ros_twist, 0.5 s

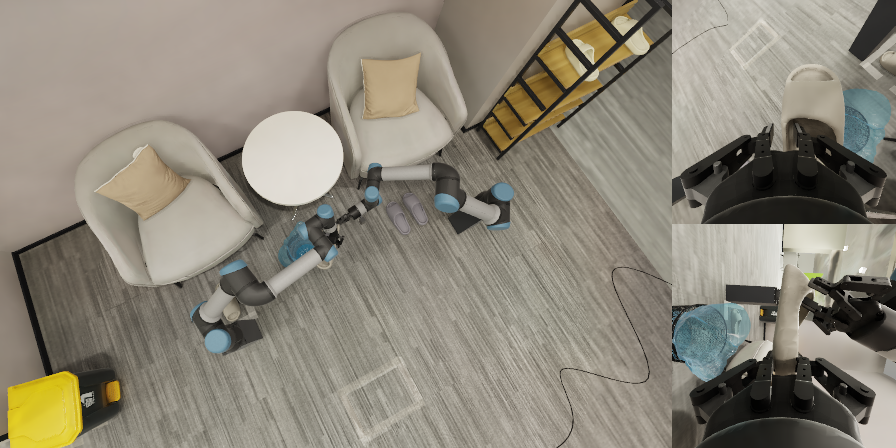R 279 51 -13, -9 99 -5, -6 5 100, 20. L 171 112 35, -42 6 -91, 59 77 -23, 32. Camera -149 265 1869, 22 -11 -97, -46 -89 0

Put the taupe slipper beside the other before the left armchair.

right_twist: {linear: {x: 0.000, y: 0.000, z: 0.000}, angular: {x: 0.00, y: 0.00, z: 0.00}}
right_gripper: {position: 0.000}
left_twist: {linear: {x: -0.004, y: 0.001, z: -0.009}, angular: {x: 0.00, y: 0.00, z: 0.00}}
left_gripper: {position: 0.032}
